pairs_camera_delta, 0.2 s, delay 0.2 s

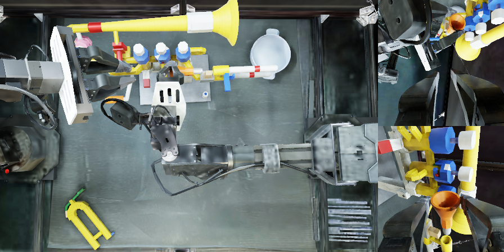R -37 -118 603, -6 -82 58, 4 -58 -81, 39. L -106 -88 472, 76 -10 64, -33 -91 25, 16. Camera 857, 2 -8 -100

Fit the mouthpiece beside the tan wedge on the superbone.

R: position x=+13 y=+0 z=+3 rotation rx=-0.5 ry=+0.6 rz=+0.6 grip=-39 | L: rotation rx=+0.0 ry=-0.1 rz=+0.1 grip=-1
